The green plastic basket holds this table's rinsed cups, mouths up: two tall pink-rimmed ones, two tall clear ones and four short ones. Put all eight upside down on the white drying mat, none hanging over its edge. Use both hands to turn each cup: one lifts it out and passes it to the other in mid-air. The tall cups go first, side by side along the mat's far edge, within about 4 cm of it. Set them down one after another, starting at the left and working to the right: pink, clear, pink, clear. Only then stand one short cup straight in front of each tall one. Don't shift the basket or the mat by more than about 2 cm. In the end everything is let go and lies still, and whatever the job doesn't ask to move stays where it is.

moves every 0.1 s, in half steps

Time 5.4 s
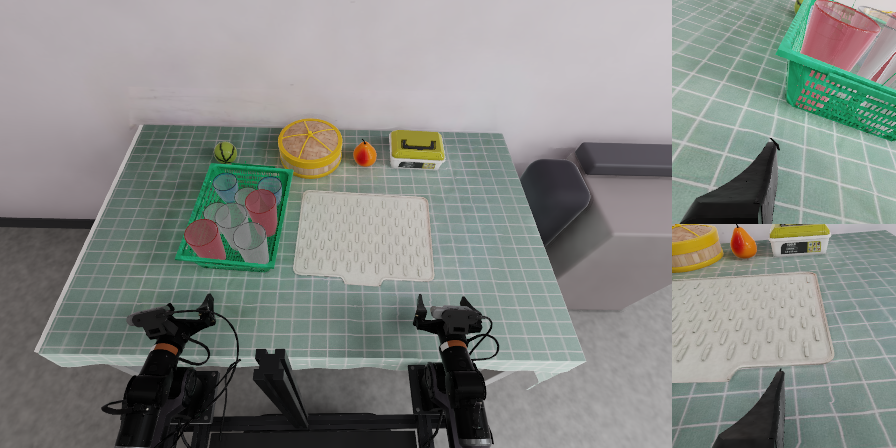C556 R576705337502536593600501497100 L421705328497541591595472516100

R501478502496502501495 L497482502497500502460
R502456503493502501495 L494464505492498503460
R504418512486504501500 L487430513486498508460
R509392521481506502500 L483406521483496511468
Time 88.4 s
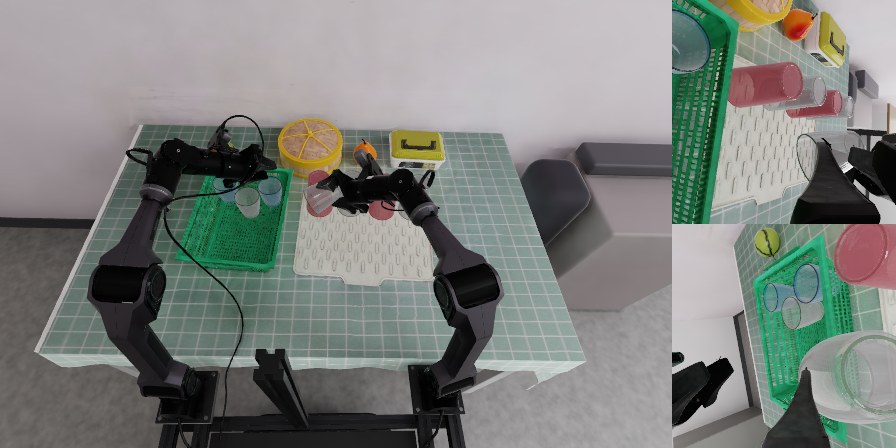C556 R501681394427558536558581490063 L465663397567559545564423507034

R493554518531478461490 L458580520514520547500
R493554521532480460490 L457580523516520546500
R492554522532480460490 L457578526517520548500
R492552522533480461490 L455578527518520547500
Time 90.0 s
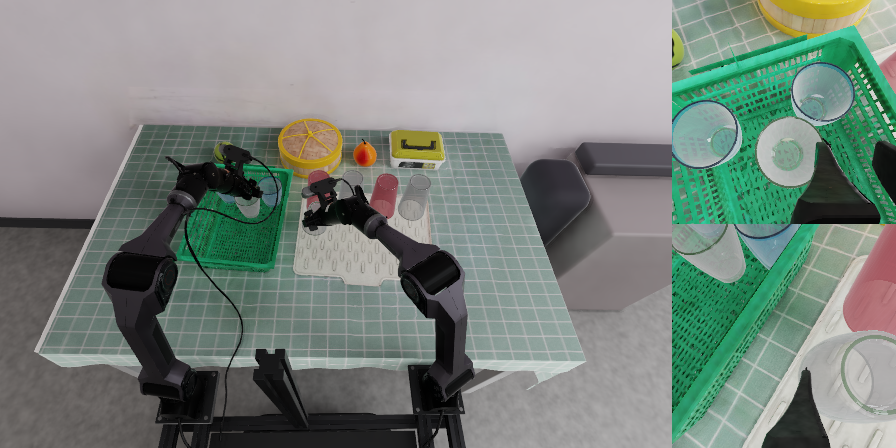C556 R495710399460579546584512553063 L447693408525580555591499460034

R500508513515494486490 L488540507502506516500
R500508513514494489490 L489540506502506516500
R498508514516494488490 L491540505502506516500
R498506514514496489490 L491540505501506514500
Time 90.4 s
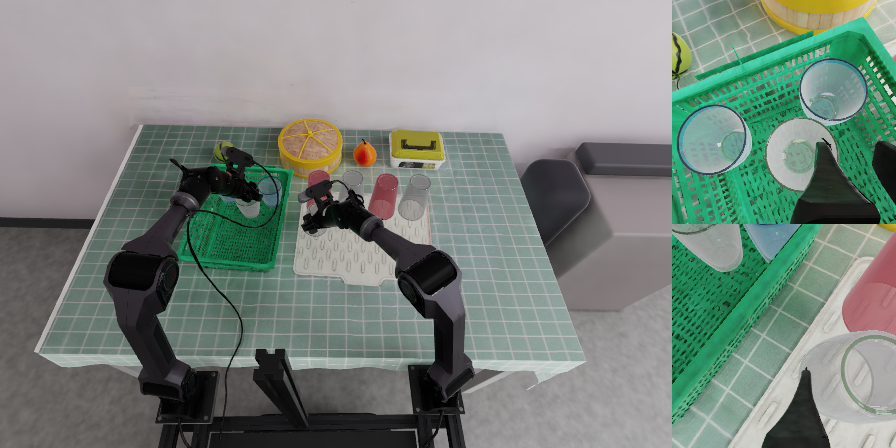C556 R495712399463580548582503558063 L446695409522579557590506457034

R499502511511498494490 L494534502499504511500
R500498510506500498490 L496528501499502508500
R500496510 L497524500498502507500
R500494510 L496524498
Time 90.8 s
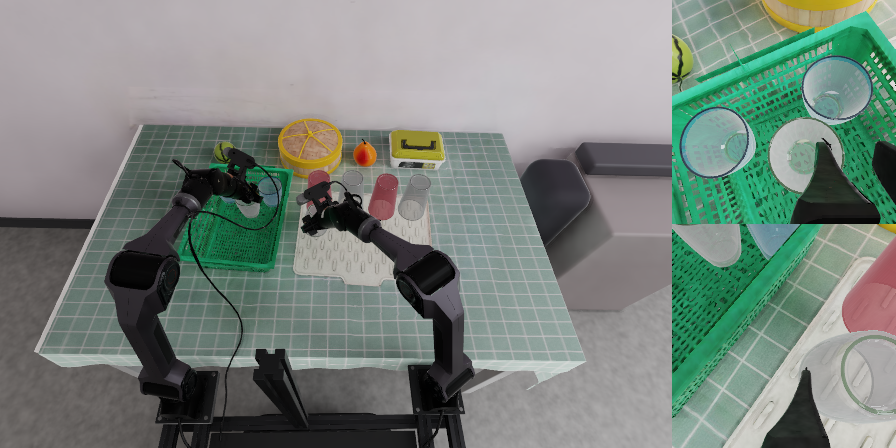C556 R495713399464580549581501558063 L446696409520579557589509456034

R500494510 L494522499
R500494510 L496522498
R500494510 L496522498
R500494510 L496522498
R500494510 L496522498
R500494510 L494524499
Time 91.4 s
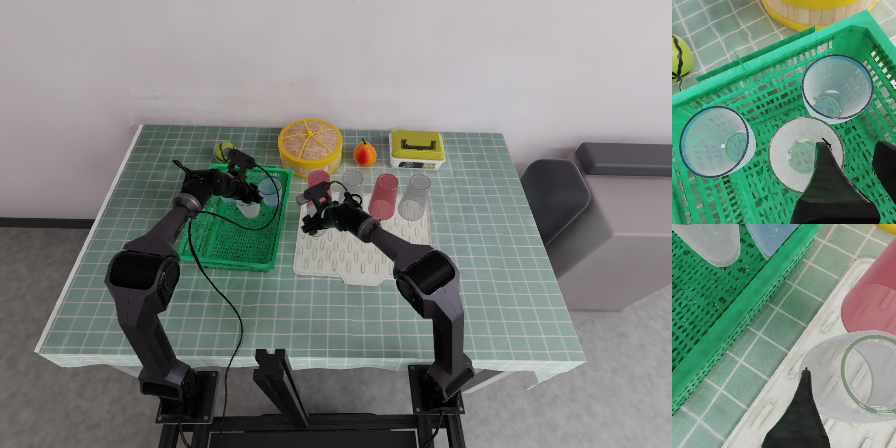C556 R495713400465579549581500559063 L446697409520580557589509456034

R499494508 L497520500
R499494506 L497514500
R501496504 L500508500
R501496504 L500508500
R501496504 L500508500
R501496504 L500508500
R501496504 L500508500
R500496503 L500508500
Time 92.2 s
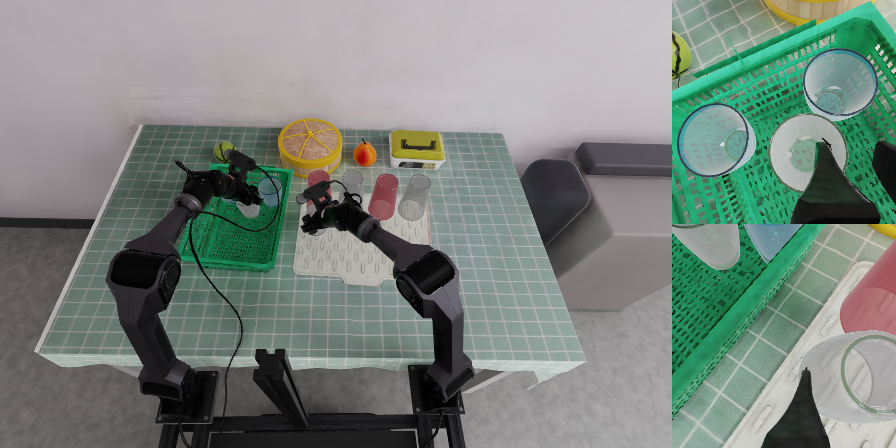C556 R495712400464579550581500558063 L446698409519580556589510455034

R500496503 L500506500
L500504500
hold
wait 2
R504512499503496498490 L504518505
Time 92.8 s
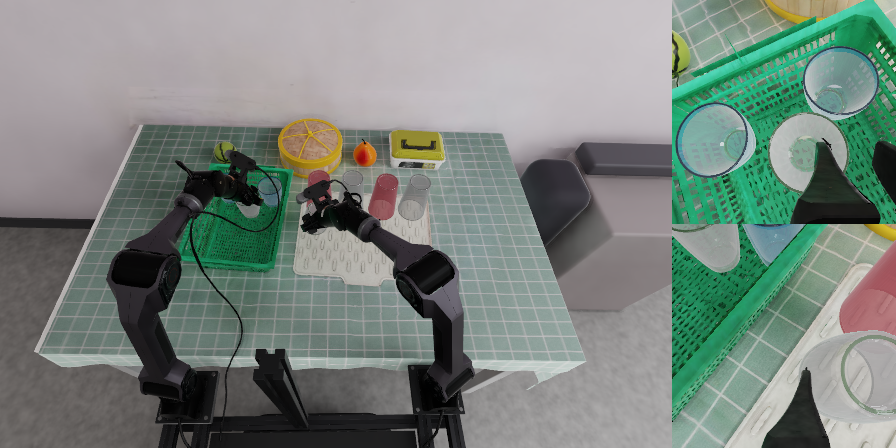C556 R495712401464579550581500558063 L446699409519581556589510455034

R505526496504494495490 L509536508
R506536495504492495490 L510554513
R507540492502490493490 L508562517
R505536491502492493490 L506560518
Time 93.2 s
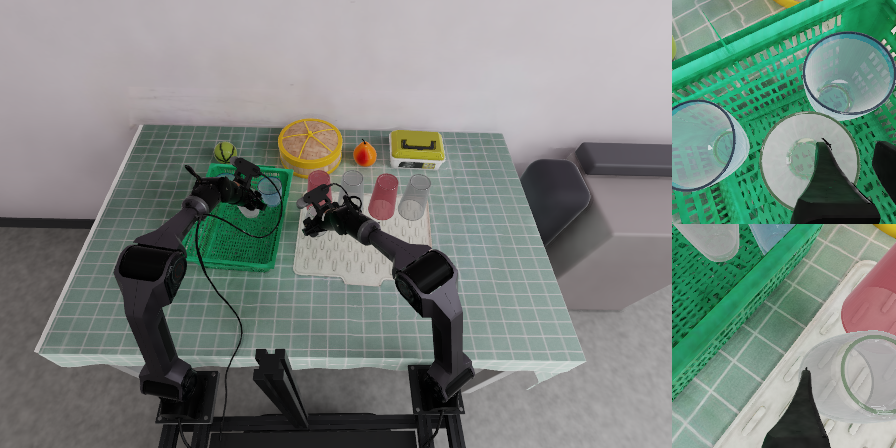C556 R495716401464578551579496561063 L447708411518581556589511455034

R507530492501494494490 L506552518
R505524494 L508536514
R504520492499496496490 L507524509
R502516493499496498514 L506510505502498496466
